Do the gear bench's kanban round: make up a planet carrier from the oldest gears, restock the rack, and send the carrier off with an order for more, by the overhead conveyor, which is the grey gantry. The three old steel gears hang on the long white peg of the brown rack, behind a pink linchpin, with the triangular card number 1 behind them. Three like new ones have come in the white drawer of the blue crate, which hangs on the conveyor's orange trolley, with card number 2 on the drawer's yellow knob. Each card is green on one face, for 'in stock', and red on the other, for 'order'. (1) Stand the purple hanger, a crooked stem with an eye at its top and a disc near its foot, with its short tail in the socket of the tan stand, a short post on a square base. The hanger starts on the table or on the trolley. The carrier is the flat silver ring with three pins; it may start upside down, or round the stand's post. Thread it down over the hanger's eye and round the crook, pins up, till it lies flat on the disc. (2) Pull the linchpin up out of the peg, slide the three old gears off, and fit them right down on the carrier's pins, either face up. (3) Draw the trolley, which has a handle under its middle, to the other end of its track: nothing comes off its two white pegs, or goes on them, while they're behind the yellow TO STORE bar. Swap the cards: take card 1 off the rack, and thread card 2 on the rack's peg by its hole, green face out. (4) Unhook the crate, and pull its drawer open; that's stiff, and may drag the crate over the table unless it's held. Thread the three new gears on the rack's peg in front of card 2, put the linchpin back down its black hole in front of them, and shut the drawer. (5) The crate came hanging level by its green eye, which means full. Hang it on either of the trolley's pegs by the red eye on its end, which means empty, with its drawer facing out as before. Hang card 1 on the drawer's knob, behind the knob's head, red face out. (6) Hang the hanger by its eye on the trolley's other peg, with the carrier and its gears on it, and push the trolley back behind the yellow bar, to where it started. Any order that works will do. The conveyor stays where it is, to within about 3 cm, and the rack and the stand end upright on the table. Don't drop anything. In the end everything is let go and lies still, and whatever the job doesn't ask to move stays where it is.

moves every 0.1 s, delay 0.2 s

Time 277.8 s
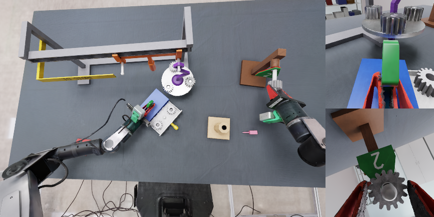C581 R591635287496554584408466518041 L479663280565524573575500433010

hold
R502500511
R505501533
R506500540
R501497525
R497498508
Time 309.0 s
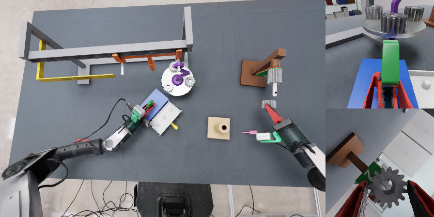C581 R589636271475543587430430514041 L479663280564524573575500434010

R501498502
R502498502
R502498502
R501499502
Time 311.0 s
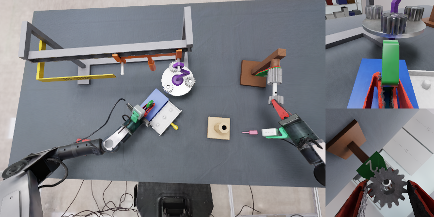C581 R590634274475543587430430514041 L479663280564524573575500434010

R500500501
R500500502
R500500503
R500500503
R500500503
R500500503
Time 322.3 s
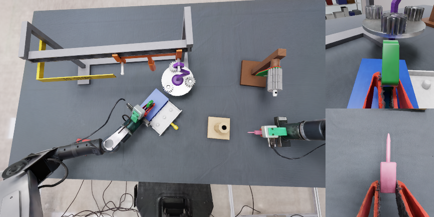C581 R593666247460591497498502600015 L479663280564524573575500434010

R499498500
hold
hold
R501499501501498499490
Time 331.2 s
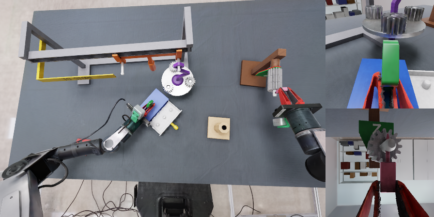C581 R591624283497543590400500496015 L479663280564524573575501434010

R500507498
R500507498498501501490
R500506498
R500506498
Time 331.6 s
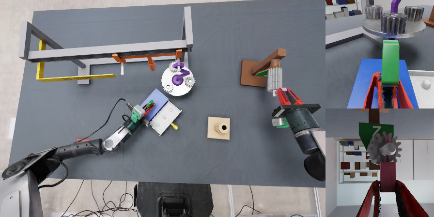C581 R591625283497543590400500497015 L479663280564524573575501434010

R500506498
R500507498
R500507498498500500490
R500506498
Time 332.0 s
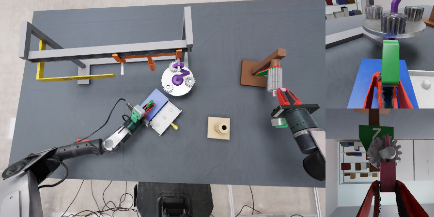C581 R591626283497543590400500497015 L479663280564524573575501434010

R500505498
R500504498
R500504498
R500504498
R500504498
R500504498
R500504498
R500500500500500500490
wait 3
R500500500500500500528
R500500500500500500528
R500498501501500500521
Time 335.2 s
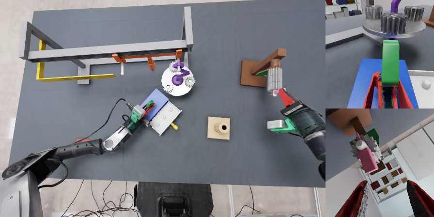C581 R588618277495555583422446531041 L479663280564524573575501434010

R497480487496512519500
R497485489497509514500
R499490493498505509500
R500495497499502504500
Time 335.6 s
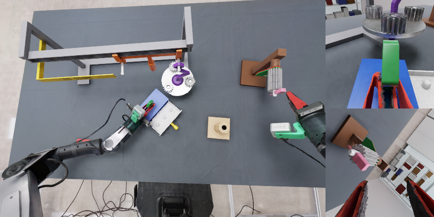C581 R586611272492559580446430547041 L479663280564524573575501434010

R502498498
hold
hold
hold
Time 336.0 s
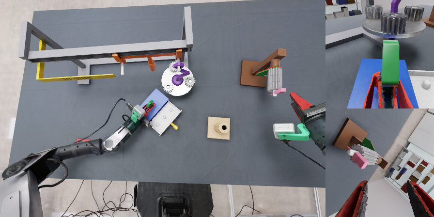C581 R587610271492560580449429548041 L479663280564524573575501434010

hold
hold
R499501500
R496504502499501502500
R491509504499502505500
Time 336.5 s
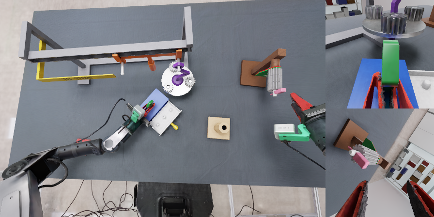C581 R587610271492560580449429549041 L479663280564524573575501434010

R485515506498502508500
R480522507496502510500
R476527508495503513500
R469532507495503515500
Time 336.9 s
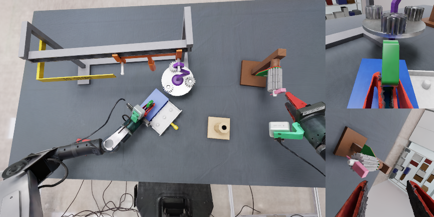C581 R583614273489560579460425552041 L479663280564524573575501434010

R465537504493503517500
R459542501491503519500
R456545498490504520500
R452548494489504521500
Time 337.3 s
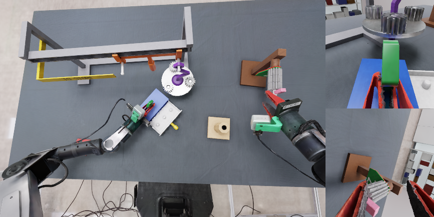C581 R572624276480562576485421560041 L479663280564524573575501434010

R448549489488504522500
R446550485487505523500
R443550480486505524500
R442548475485505524500
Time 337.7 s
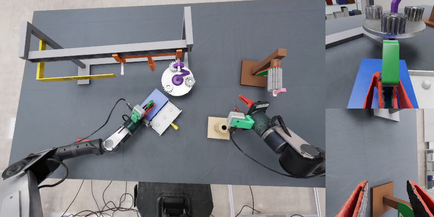C581 R555640274468563571517430570041 L479663280564524573575501434010

R443545470485506523500
R444542468484506522500
R445539465484506522500
R448533465485506520500
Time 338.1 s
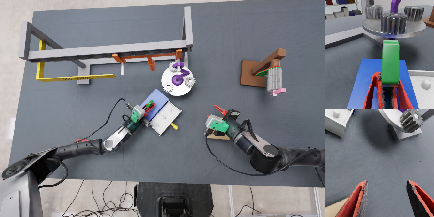C581 R535655266454562564545455577041 L479663280564524573575501434010

R452529465485505518500
R457523468487504517500
R463518472489504514500
R471515475490503511500
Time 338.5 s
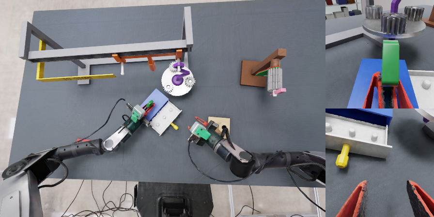C581 R518665256444559557561483577041 L479663280564524573575501434010

R477511480493502508500
R485507488496502505500
R492504493
R496503497
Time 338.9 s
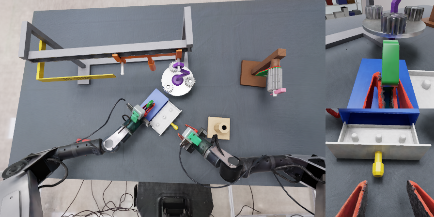C581 R510668249439558554565499576041 L479663280564524573575501434010

R498502499
R499502499
R499502499
R499502499
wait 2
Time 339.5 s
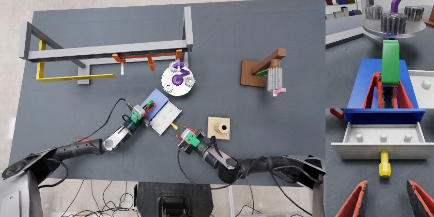C581 R509669248439558554566499575041 L479663280564524573575501434010

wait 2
R493507506499500499500
R479518517497499497500
R473519520497499497500
R479505514
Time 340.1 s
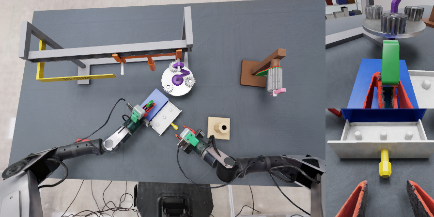C581 R508674250441561552566500575041 L479663280564524573575501434010

R488497504
R497498501
hold
hold
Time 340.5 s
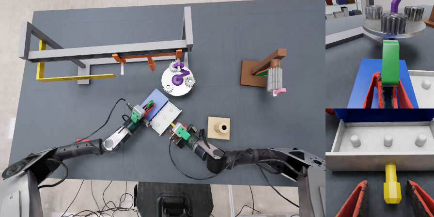C581 R502676253440561552566500575041 L479663280564524573575501434010

hold
hold
hold
hold
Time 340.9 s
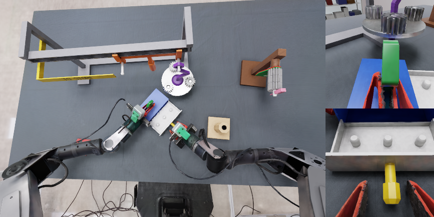C581 R502675254440561552566500576041 L479663280564524573575501434010

hold
R500500500500500500460
R500500500500500500460
R500500500500500500473
R499500499499500500485
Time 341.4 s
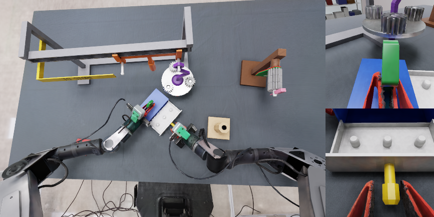C581 R502675254441561552566500575015 L479663280565524573575501433010

R499500499499500500485
R500500499499500500485
hold
hold
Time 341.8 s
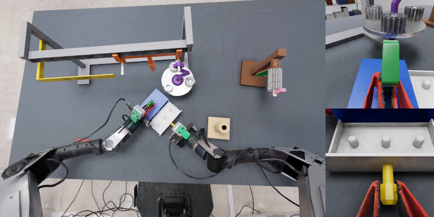C581 R502675254441562552566500576015 L479663280564524573575501434010

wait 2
R489502508
R470502525
R461499531 L502500499
R471496521 L506502495
R484495509 L511503491498503498491
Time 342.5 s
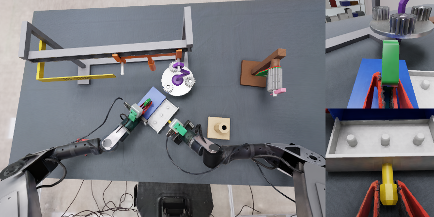C581 R496676260441563550565500576015 L474662284561524576577504437010

R492497503 L512502491498503498491
R493497502 L511502491498503499491
R494497502 L511502491498503498491
R494497502 L511502492498503498491
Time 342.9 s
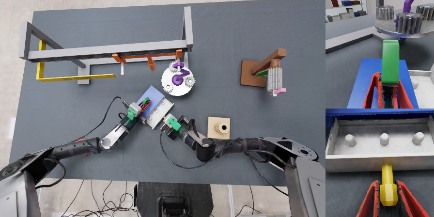C581 R494676262442563551566500575015 L474663284561524576577504436010

R494497502 L510502492499503498491
R494497502 L511502492499503498491
R494497502 L510503492498502499491
R494497502 L510503492498502499491
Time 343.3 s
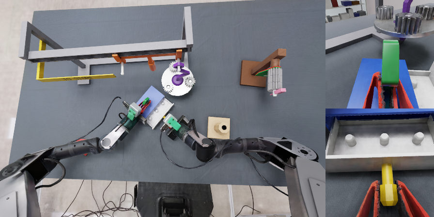C581 R494676262442563551566500575015 L474663284561524575577504436010

R484498511 L510502492498502498491
R465498527 L510502492498502498491
R457497532 L510503492498502498491
R471496520 L510503492497502498491
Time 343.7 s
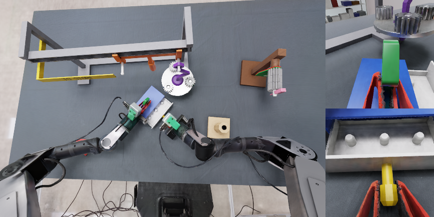C581 R489676266441563551565501576015 L474662283561524575577506436010

R487497507 L509503493497502498491
R494498503 L510503492497503498491
R494499502 L510503492498503498491
R494499502 L510503492497502498491
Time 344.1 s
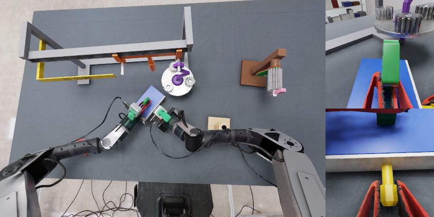C581 R484676271441563551565500576015 L474662284561524576577506436010

R495499502 L510503492497502498491
R494499502 L510503492497503498491
R495499502 L510503492497503497491
R495499502 L510503492498502497491
R495499502502500501528 L510503492498502498527
R494499502502500501528 L510503492497503498527
R495498501501500501521 L508501494498502499520
R498498500 L496496505
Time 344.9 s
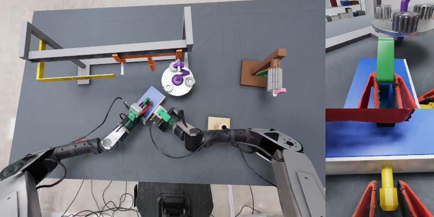C581 R483676271441562551566500576038 L478664280564525572574501433033

L494496506
L495497505
L496498504
L497498503
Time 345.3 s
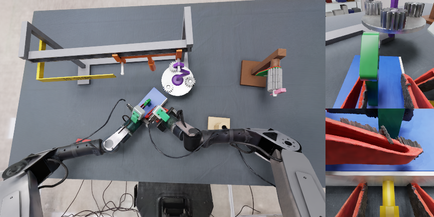C581 R483676271441562551566500575041 L478664280564525572575500434036

L498499502
hold
hold
L487499490502500501500
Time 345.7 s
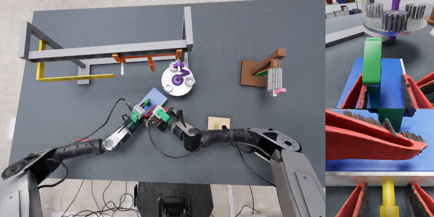C581 R482676271441562551566500575041 L478663281564525573575501434036

L465495470506500505500
L456498463505499506500
L467505476501498505500
L485506492
L498502497
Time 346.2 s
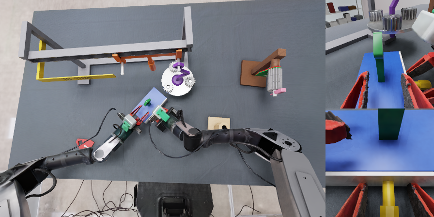C581 R482676271441562551566500575041 L466661271562523575575511435036

L501501498
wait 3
L494501490499500498500
L479500470496500496500
L468500454494500496500
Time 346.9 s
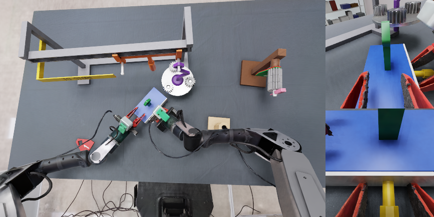C581 R482676271441562551566500575041 L466661270563522575575510434036

L466503458494499498500
L479504478496499500500
L491504493
hold
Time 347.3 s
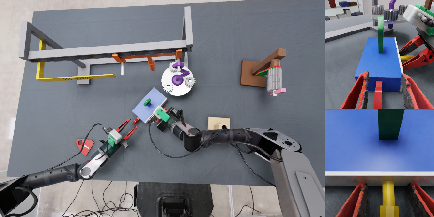C581 R482676271441562551566500575041 L456661257563524574576503435036

hold
hold
R500500500500500500505
R500500500500500500505
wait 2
